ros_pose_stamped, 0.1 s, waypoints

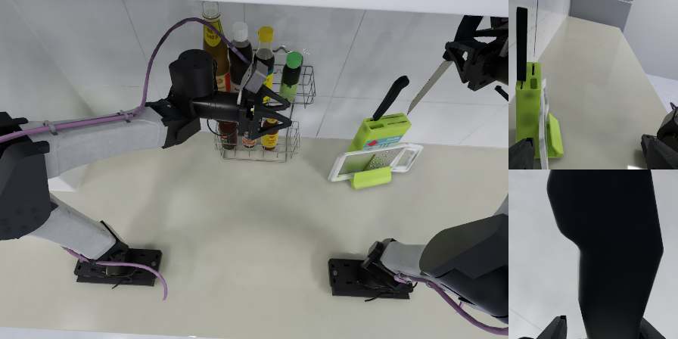R 351 -383 432, 90 36 -23, 42 -86 29, 32. L 253 -66 327, -3 -100 -5, -98 2 22, 57. Camera -110 -12 716, 51 0 -86, 4 -100 3
right_pose: {position: {x: 0.3508, y: -0.3834, z: 0.4319}, orientation: {x: -0.740, y: -0.263, z: -0.619, w: 0.021}}
right_gripper: {position: 0.0322}
left_pose: {position: {x: 0.2525, y: -0.0661, z: 0.3271}, orientation: {x: 0.560, y: -0.463, z: 0.420, w: 0.544}}
left_gripper: {position: 0.0569}

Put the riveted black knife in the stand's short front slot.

right_pose: {position: {x: 0.3507, y: -0.3834, z: 0.4293}, orientation: {x: -0.739, y: -0.264, z: -0.620, w: 0.019}}
right_gripper: {position: 0.0000}
left_pose: {position: {x: 0.2525, y: -0.0659, z: 0.3266}, orientation: {x: 0.558, y: -0.464, z: 0.421, w: 0.544}}
left_gripper: {position: 0.0580}
